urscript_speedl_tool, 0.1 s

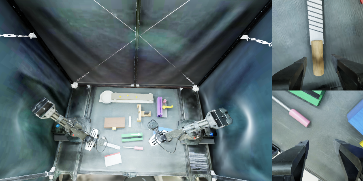R 136 1083 128, -34 94 2, 82 28 50, 39. L -292 1183 132, 21 98 -6, -27 -1 -96, 40. Camera 1239, 1 90 44, 100 -2 0

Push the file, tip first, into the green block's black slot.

speedl(in_tool([0.057, -0.058, 0.038, 0.35, 0.18, -0.57]), a=5) # right
rq_move(92) # right
speedl(in_tool([0.000, 0.000, 0.000, 0.00, 0.00, 0.00]), a=5) # left
rq_move(92) # left
